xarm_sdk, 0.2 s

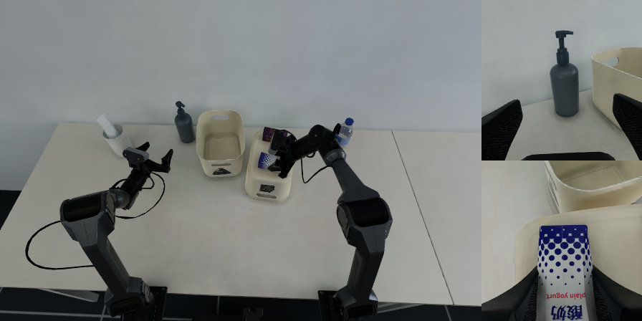R 433 -103 173, 15 55 -82, 97 -26 0, 45. L 492 315 160, 94 -31 -12, -31 -95 -1, 92. Camera -81 -6 952, 56 2 -83, 2 -100 -1
right.set_servo_cartesian([433.1, -102.8, 173.0, 179.7, -34.8, 75.2])
right.set_gripper_position(360)
left.set_servo_cartesian([491.9, 315.0, 159.8, -174.9, -83.2, -23.3])
left.set_gripper_position(739)

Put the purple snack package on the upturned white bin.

right.set_servo_cartesian([431.4, -97.4, 174.0, 180.1, -35.2, 75.7])
right.set_gripper_position(0)
left.set_servo_cartesian([492.0, 315.0, 160.1, -174.3, -83.1, -23.9])
left.set_gripper_position(742)
